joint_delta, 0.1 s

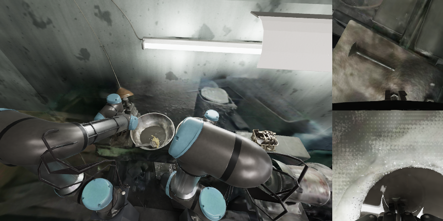R joints 66 -89 137 -137 -90 -34, 389 -278 -20, 0 0 -100, -19 98 0, 7. L joints 77 -87 128 -130 -90 51, 435 286 15, 0 0 -100, 90 44 0, 14. Camera -122 -42 847, 68 3 -73, 7 -100 2

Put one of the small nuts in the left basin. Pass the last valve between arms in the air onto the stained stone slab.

R501483494519499501493 L496452458590500496486
